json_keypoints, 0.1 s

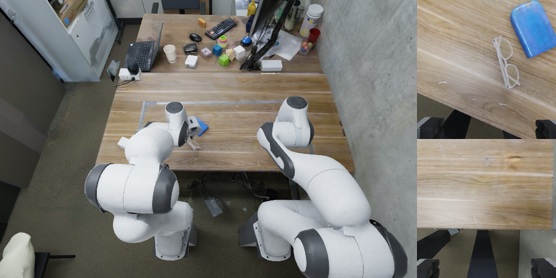R 329 -252 296, -2 -3 -100, 1 -100 3, 78. L 393 195 192, 0 0 -100, 36 -93 0, 78. Camera -122 47 1192, 46 2 -89, 0 -100 -2
{"right": {"points": [331.9, -248.1, 416.2, 328.5, -202.7, 294.8, 329.5, -300.7, 297.8]}, "left": {"points": [393.5, 195.1, 312.0, 411.1, 149.2, 192.1, 375.3, 240.5, 192.0]}}

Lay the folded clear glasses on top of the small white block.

{"left": {"points": [417.5, 176.1, 272.9, 439.2, 131.4, 153.2, 394.0, 218.3, 152.6]}}
